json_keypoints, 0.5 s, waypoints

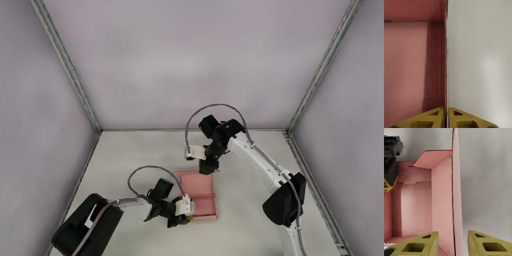R 357 -6 196, 0 38 -93, 100 -2 0, 20. L 223 40 37, -4 -77 -64, -100 0 6, 2. Camera -73 42 861, 70 -2 -71, -1 -100 1
{"right": {"points": [356.8, -51.1, 307.3, 337.2, -5.5, 196.2, 377.2, -6.2, 196.1]}, "left": {"points": [227.6, 132.8, 113.1, 212.2, 40.2, 37.5, 233.6, 40.2, 36.2]}}

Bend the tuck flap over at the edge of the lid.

{"right": {"points": [352.6, -57.9, 311.8, 332.6, -14.0, 200.2, 372.0, -14.3, 199.9]}, "left": {"points": [230.2, 128.1, 114.9, 215.7, 39.6, 34.6, 235.7, 39.8, 33.2]}}
